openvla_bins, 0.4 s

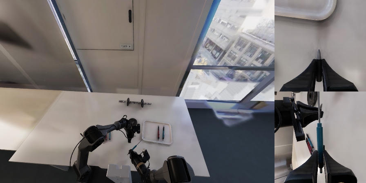R -45 445 784, -48 -18 86, 34 86 37, 9. L -43 383 916, 18 71 68, -3 70 -72, 9. Camera 952, 1 -71 -71

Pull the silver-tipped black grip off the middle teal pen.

128 128 128 128 128 128 0 128 131 131 128 128 128 0
